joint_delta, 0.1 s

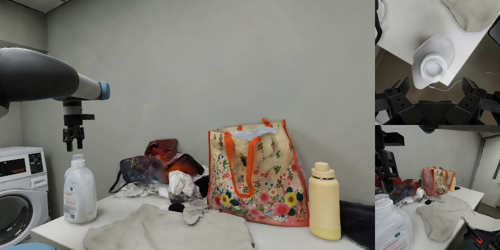R joints -135 -71 69 -87 -90 96, 350 536 331, 0 0 -100, -78 -62 0, 85. Camera -98 -435 440, 81 59 -3, 59 -81 -5

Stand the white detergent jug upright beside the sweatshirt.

R493506564430501507500
